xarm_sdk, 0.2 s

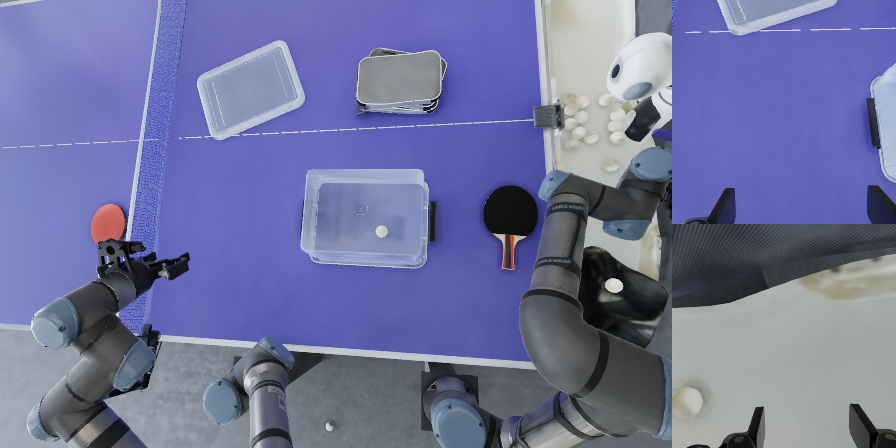R 585 -776 808, -2 -28 -96, -95 31 -7, 62. L 377 370 1157, 47 0 -88, -1 -100 0, 88. Camera 306 -200 1943, 18 21 -96, 4 -98 -20
right.set_servo_cartesian([585.3, -776.3, 807.6, -176.0, -15.8, -109.2])
right.set_gripper_position(601)
left.set_servo_cartesian([376.6, 369.8, 1157.2, -179.9, -27.8, -0.3])
left.set_gripper_position(850)

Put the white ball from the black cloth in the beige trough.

right.set_servo_cartesian([442.1, -769.0, 836.3, -184.7, -8.2, -115.4])
right.set_gripper_position(599)
